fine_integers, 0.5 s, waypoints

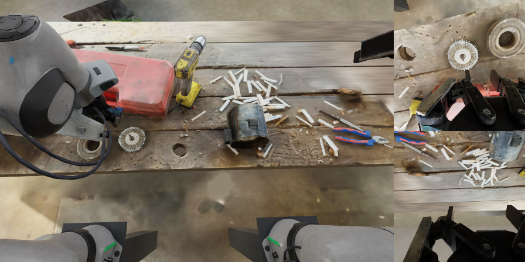R 350 -365 417, 51 -2 -86, 2 100 -1, 88. L 351 248 165, 7 1 -100, 18 98 3, 40. Camera 73 -3 698, 41 -3 -91, -3 -100 2
34984,-36537,41718,247,26075,-192,8800,35122,24805,16467,2753,30585,294,4026

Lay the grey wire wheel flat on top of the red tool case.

34985,-36537,41721,247,26075,-192,8800,36078,22263,6112,2977,31303,80,3997
